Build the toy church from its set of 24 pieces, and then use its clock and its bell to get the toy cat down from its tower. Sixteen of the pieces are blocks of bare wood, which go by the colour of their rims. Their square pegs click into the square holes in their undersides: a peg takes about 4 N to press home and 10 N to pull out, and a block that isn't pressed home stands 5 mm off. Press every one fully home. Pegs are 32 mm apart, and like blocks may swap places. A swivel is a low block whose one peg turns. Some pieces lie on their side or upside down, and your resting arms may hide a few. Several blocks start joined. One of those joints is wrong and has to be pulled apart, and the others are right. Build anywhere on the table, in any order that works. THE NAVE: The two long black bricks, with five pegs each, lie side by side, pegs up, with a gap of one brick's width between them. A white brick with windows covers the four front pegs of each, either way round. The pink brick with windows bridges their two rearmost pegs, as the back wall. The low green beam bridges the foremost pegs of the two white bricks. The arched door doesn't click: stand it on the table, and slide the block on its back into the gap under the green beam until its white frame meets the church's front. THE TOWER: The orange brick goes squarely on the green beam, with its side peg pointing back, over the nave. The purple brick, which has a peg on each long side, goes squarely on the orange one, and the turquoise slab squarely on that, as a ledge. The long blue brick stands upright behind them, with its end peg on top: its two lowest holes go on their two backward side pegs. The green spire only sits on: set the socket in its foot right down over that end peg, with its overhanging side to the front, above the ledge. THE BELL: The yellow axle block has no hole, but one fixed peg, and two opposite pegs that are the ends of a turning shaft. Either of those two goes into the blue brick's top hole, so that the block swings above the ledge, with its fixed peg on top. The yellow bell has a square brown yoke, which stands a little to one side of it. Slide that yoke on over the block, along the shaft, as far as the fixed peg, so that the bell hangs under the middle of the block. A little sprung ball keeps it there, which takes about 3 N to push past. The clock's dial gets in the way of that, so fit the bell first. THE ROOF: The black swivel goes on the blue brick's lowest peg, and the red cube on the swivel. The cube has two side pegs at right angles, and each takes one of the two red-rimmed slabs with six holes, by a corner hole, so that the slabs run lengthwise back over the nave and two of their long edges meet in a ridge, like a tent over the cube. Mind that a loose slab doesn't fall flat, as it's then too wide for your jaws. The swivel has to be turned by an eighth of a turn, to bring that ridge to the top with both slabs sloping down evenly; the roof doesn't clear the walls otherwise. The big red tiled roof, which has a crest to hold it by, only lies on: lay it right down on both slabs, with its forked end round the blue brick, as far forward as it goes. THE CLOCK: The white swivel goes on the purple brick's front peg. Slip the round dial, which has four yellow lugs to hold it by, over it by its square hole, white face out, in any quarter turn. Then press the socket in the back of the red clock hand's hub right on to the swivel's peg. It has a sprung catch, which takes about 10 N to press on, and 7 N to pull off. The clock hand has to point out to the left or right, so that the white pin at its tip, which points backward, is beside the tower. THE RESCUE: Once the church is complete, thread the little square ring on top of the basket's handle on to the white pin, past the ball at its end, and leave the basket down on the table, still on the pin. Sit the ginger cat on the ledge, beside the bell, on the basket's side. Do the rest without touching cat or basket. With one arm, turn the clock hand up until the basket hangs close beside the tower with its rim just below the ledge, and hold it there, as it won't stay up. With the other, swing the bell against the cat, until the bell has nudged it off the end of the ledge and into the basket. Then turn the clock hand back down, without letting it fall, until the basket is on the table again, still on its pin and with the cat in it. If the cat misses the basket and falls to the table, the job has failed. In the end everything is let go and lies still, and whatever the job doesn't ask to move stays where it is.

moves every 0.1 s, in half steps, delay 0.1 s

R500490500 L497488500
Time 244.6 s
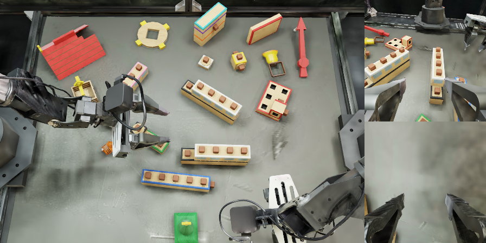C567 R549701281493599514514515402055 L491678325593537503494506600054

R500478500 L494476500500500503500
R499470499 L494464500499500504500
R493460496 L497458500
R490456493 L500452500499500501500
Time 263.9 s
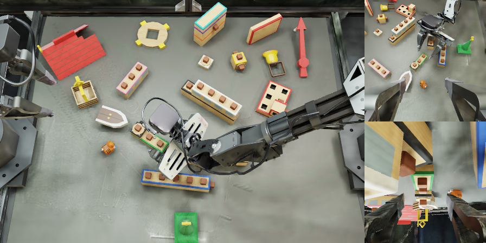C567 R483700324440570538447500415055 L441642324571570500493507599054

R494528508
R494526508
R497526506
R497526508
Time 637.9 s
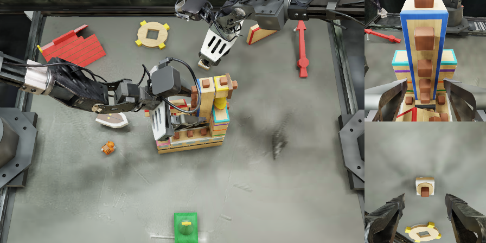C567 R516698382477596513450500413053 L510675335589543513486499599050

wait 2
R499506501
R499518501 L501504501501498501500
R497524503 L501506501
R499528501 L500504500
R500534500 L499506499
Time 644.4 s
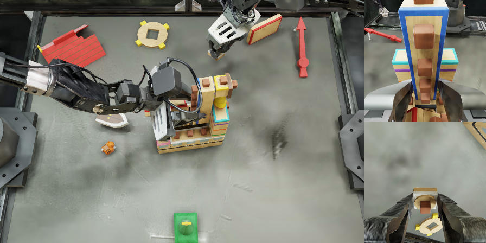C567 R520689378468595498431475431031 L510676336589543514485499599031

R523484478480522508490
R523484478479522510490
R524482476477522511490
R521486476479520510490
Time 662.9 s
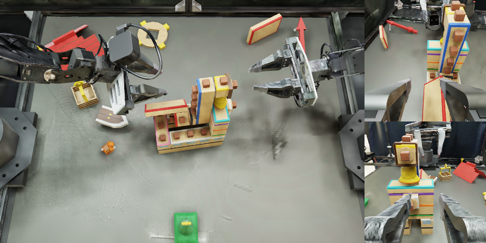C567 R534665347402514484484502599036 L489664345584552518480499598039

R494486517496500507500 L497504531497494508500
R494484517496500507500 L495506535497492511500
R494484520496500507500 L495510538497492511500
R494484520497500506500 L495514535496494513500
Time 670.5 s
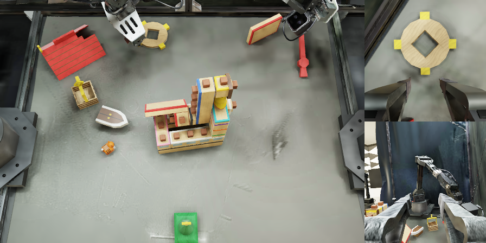C567 R542636384408469475472508596036 L465702399521597516442499581039

L506516503
L507518501
L506518500
L506516500
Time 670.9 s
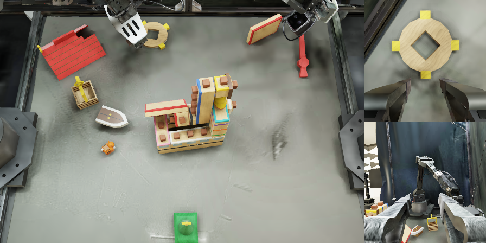C567 R542636384408469475472508596036 L466705399520597516441499581039

L507516501
L504512501
L506512500
L506512500
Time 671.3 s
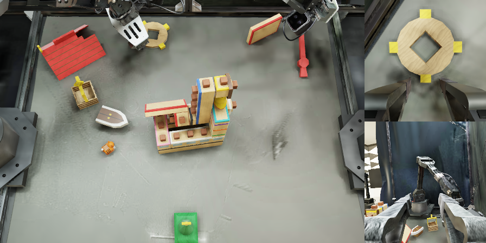C567 R542636384408469475472508596036 L466708400520597516441499581039

L504510499
L504504499
hold
L504498499
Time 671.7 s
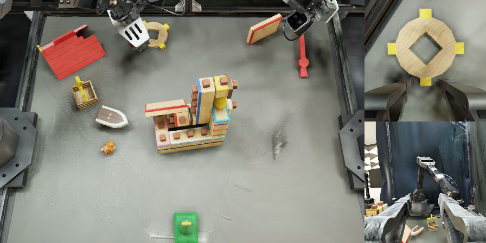C567 R542636384408469475472508596036 L467709400521597516441499581039

L503500497
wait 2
L500500497500502500461
L500500497500502500461
L500500497500502500476
L500500497500502500486
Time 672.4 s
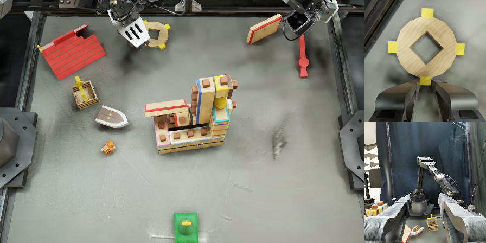C567 R542636384408469475472508596036 L467709400521596516441499581015

L500500497500500500486
L500502497500500500486
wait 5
L501486501
L507474504501500499490
L511460509504500496490
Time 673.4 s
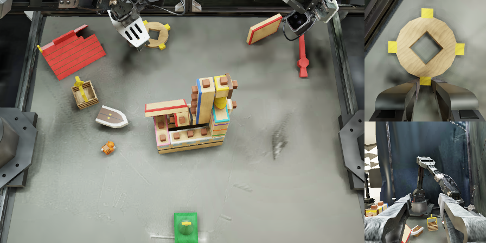C567 R542636384408469475472508596036 L467709400521597516441499581015

L517446514507500493490
L518428516507500493490
L515418513504500493490
L513436510504500496490
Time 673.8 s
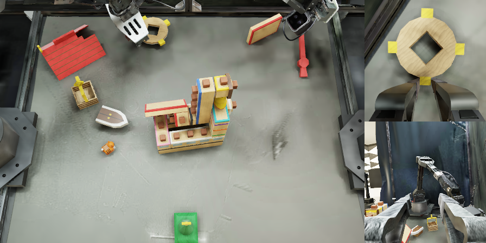C567 R542636384408469475472508596036 L467703400521596516442499581015

L511458511
L511474509
L513478507
L513480507
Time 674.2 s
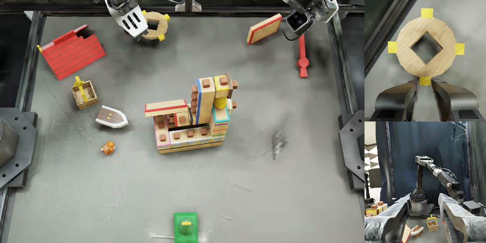C567 R542636384408469475472508596036 L467699401521596516442499581015

L513480507
L510482507
L507490504
L503496503
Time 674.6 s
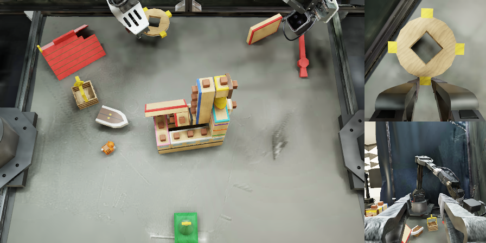C567 R542636384408469475472508596036 L468697401523596518442499581015

hold
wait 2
L510494496501502496490
R499500499 L520486492501504493490
L526480489502504490490
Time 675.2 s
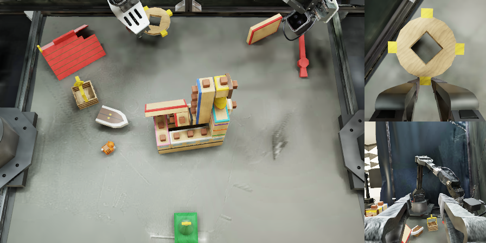C567 R542636384408469475472508596036 L469696401524595518442499581015

L528480489503506489490
R497500500 L528478492504506490490
L527478490504506490490
L527480490504506490490
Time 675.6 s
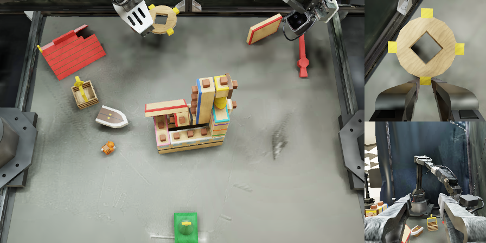C567 R542636384408469476472508596036 L474692400530594519443501582015

L526480492504506490490
R497500497 L524480490504506490490
L524480490503506492490
R497500497 L524480488503506492490
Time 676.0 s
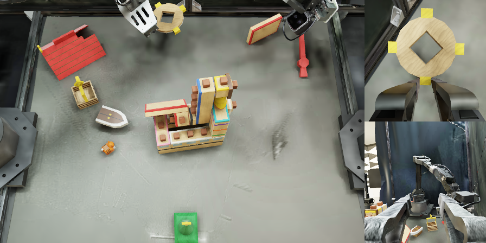C567 R542636384408469476472508596036 L478689398536591520446503584015

L523480489504506490490
R499498499 L524478490504506490490
R499500499 L526478489504506490490
R499498499 L524480488504506490490
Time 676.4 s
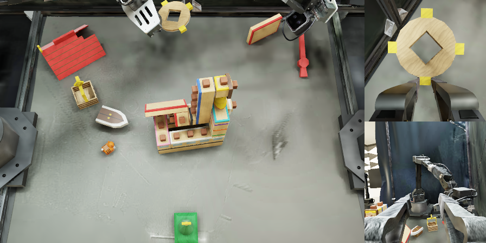C567 R542636384408469476472508596036 L482685396541589521448504586015

L523482489504506490490
R499498501 L521482488503506492490
R499500499 L520482489503506492490
R499498499 L520480486503506492490
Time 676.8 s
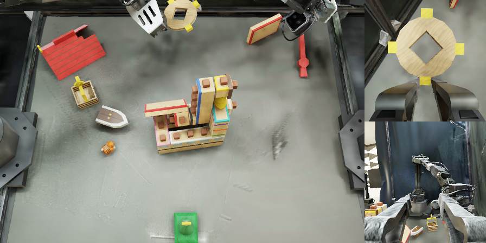C567 R542636384408469476472508596036 L486681394547586521451505587015

L521476488504506490490
R499498499 L523478486504506490490
L523480486504506490490
R497498500 L523478486504506490490
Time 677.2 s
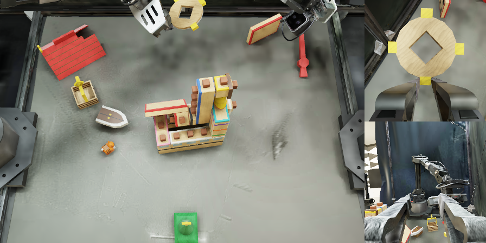C567 R542636384408469476472508596036 L490677392552583521454506589015

L519482487503504492490
L517482489503504492490
R499498499 L519480487503506492490
L519478485503506492490
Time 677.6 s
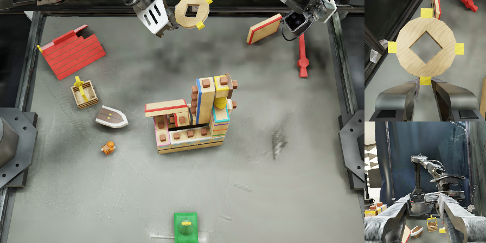C567 R541636384408469476472508596036 L494673389557579521457507590015

L517478486503504492490
L520476486504504490490
R497500500 L519476487504506490490
L520478486504506490490
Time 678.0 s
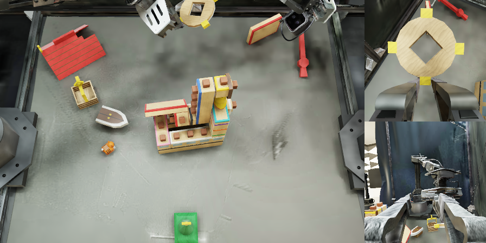C567 R541636383408469476472508596036 L497668387562576521459508591015

L517482489503504492490
L516480487503504492490
L516478487503504492490
R500500500 L517478486504504490490
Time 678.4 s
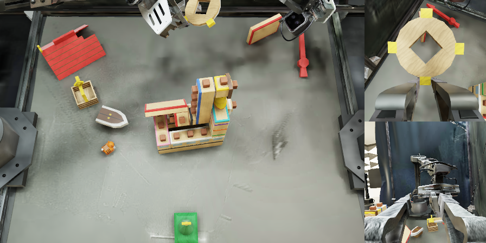C567 R541636383408469476472508596036 L500664384566572521462509592015

R497498500 L519476485504504490490
L516476485504504490490
L514478483503504492490
R500500500 L514480486504504493490
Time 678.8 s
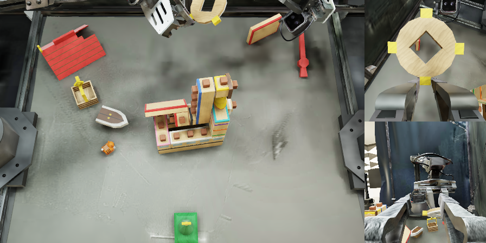C567 R541636383408469476472508596036 L503659382571567521464509593015

L513484487504504493490
R499498499 L511484489504504493490
L510484490501504493490
L509486489503502494490
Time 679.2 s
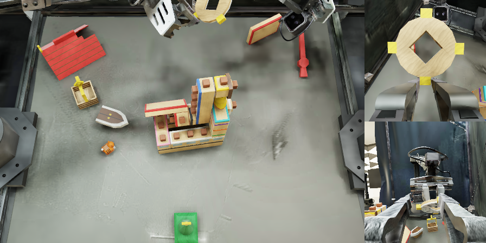C567 R540636383408469476472508596036 L505655379575563520467509594015

L507488490501502496490
R499500501 L507488490503502494490
L507492493
L506494494501502496490
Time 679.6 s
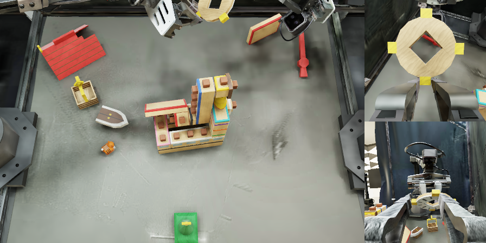C567 R540636383408469476472508596036 L507652377577560520468510594015

L504496493
R500502500 L504496496503502497490
L504500496
L506498494503502497490
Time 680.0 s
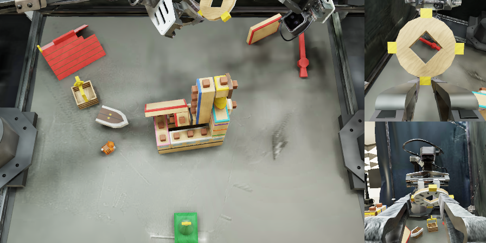C567 R540636383408469476472508596036 L507650376579558520469510595015

L506498494
R499500499 L503498497
L504498496500502497490
L506494494
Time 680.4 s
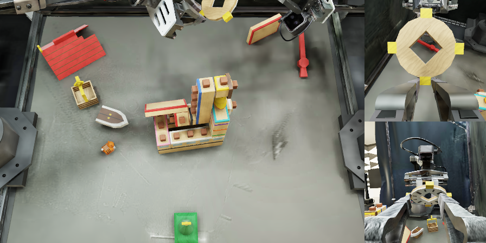C567 R540636383408469475472508596036 L508648375580557520470510595015

L504494496501500496490
L504494496
L504496499
R497500500 L501504499
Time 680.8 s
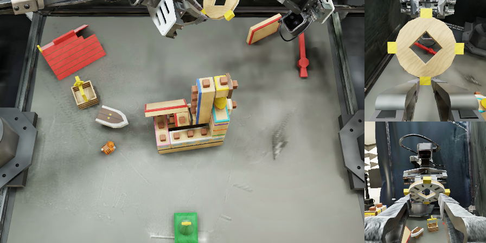C567 R540636383408469475472508596036 L509646374581555520470510595015

L500506503
L501506501
L501504501
L501504501
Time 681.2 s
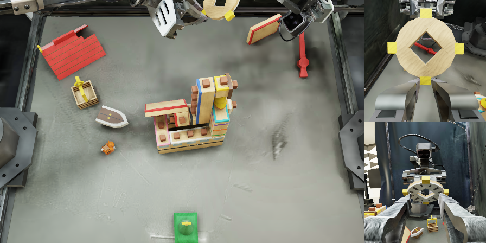C567 R540636383408469476472508596036 L509646374581555520470510595015

L500506500
L501504501
L501504501
L500506500
L501504501
L500506503
L500504500
L500506500
L500504500
L500504500
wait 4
R489494500
R479488498
R479488498
R479488496
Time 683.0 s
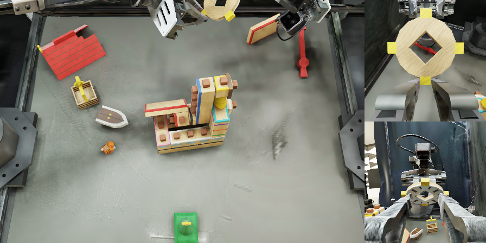C567 R537635383408469476472508596036 L509647374581555520470510595015

R480488497
R480486494
R482486493
R489486494
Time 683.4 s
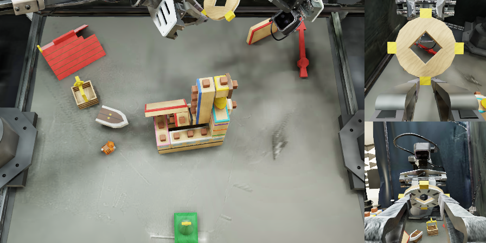C567 R534634382408469476472509596036 L509647374581555520470510595015

R489486494
R490486496
R489486494
R489486494
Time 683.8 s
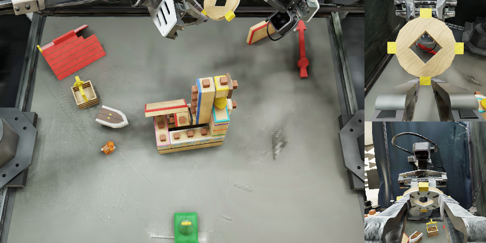C567 R531634382408470476472509596036 L509647374581555520470510595015

R490484493
R492484494
R493486496
R493486496
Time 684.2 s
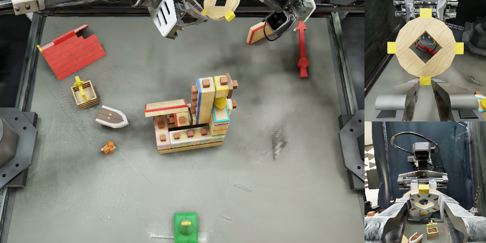C567 R529633381408470476472509596036 L509647374581555520470510595015

R492486494
R492486494
R492484494
R496486496
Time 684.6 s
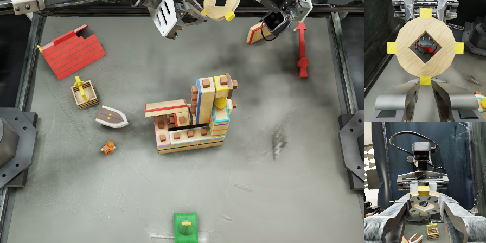C567 R528632381408470476472509596036 L509647374581555520470510595015

R496486496
R494486497
R492486494
R490484493
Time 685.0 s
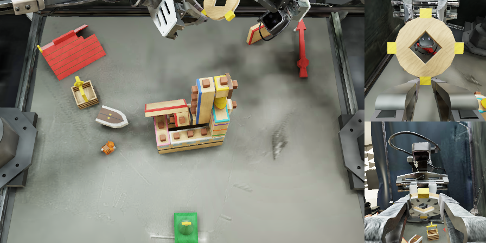C567 R526632381408470476472509596036 L509647374581555520470510595015

R494486494
R500488497
R503488497
R503488497
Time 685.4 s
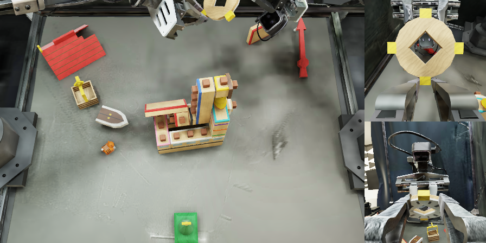C567 R525631380408470476472509596036 L509647374581555520470510595015

R501492499
R501496499
hold
hold
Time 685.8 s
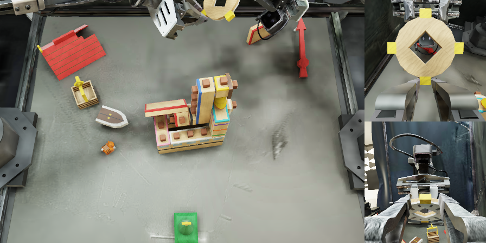C567 R525630380408469476472508596036 L509647374581555520470510595015

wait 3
R501502501
R501502501499500501464
R501502501499500501464
R501502501500500500479
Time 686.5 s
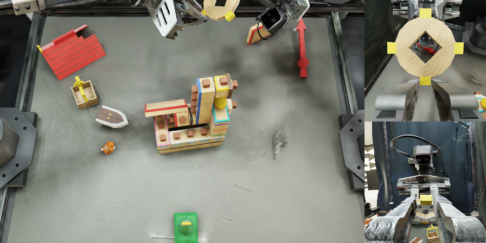C567 R525630380408469475472508596018 L509647374581555520470509595015

R500504503499500499485
R500506500499500499485
R501502501500500500485
R500504500
hold
R500506500
hold
L500498500501500499517
L500502500500502500517
L500500503500500500514
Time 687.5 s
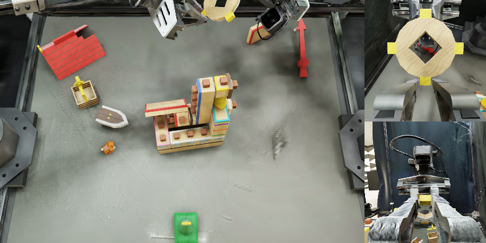C567 R525630380408469475471508595016 L509647374581555520471510595023

hold
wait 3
L490496498
L479488498
L477490500
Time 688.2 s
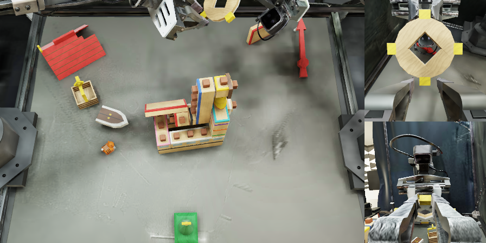C567 R525630380408469475471509595016 L509647373581555519471510595031

L475482500
L469482500
L467482498
L467480498
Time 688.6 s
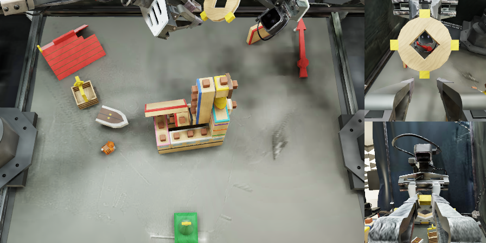C567 R525630380408469475471508595016 L505645373581555519471510595031

L467478498
L466478500
L470480498
L469488494500498500521
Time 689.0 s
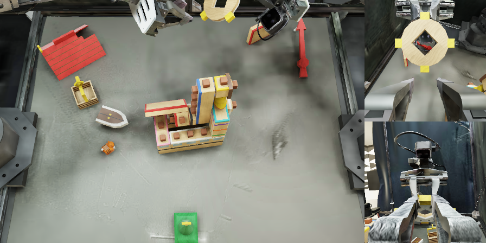C567 R525630380408469475471508595016 L501641372582555519471510595031

L468490490500498500521
L468490484501498499512
L470494487
L483504483
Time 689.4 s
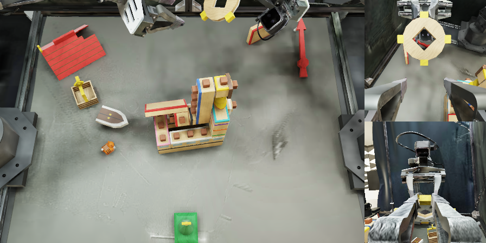C567 R525630380408469475471508595016 L496639370582554520471509595052

L495516477
L500522472500502497500
L502520467
L500520469
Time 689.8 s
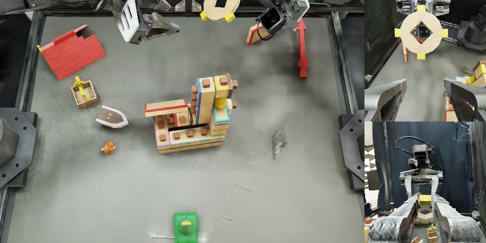C567 R525630380408469475471508595016 L494641367582554521470509595052

L500520469503502497500
L500520469
L499520470503502497500
L496524467
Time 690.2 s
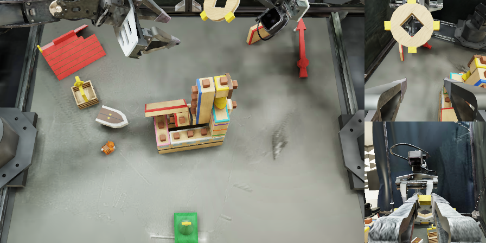C567 R525630380408469475471508595016 L494645362583552521471509595052

L495522469503504497500
L496522470
L495524469
L495524469501504499500
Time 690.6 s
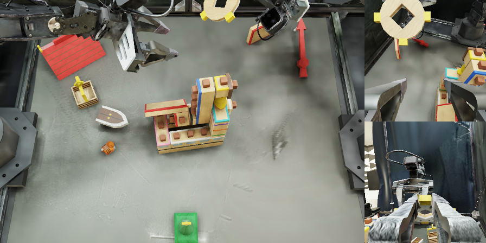C567 R525630380408469475471508595016 L493648358584551520472508596052

L495522469503504497500
L496520476
R503504497497498497490 L496518476503502497500
R509508497496498493490 L495522474
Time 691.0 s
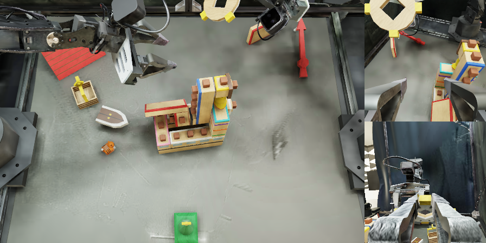C567 R525630380408469475471508595016 L493652353585549520473508596052

R510512496493498490490 L495522469504504499500
R513512496493498490490 L495524469504504499500
R511512494493498490490 L495526469504504499500
R514510495493498490490 L493526470503504497500
